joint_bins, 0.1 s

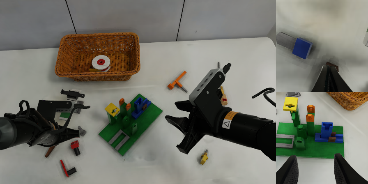R joints 38 56 -29 36 16 -46, 220 -94 212, 55 59 -59, 76 -65 5, 37. L joints -20 95 -31 34 23 -52, 254 252 27, 24 12 -96, 1 -99 -12, 0. Camera -1 15 684, 52 -4 -85, -9 -100 0

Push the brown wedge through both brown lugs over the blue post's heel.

128 128 128 128 128 128 93 126 126 131 129 128 125 0
